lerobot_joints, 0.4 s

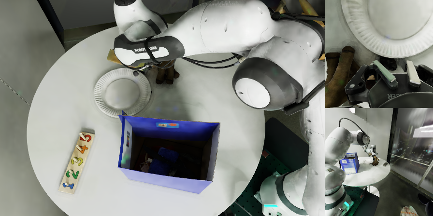R joints 4 41 3 -84 -4 126 70, 713 75 11, 0 -2 -100, 88 48 -1, 61. Camera 210 384 805, 34 -30 -89, -66 -76 1
{"j1.pos": 4.3, "j2.pos": 41.2, "j3.pos": 2.5, "j4.pos": -84.4, "j5.pos": -4.3, "j6.pos": 126.0, "j7.pos": 69.7, "grip.pos": 69}

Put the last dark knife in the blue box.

{"j1.pos": 4.3, "j2.pos": 41.5, "j3.pos": 2.6, "j4.pos": -83.8, "j5.pos": -4.3, "j6.pos": 125.4, "j7.pos": 69.6, "grip.pos": 69}
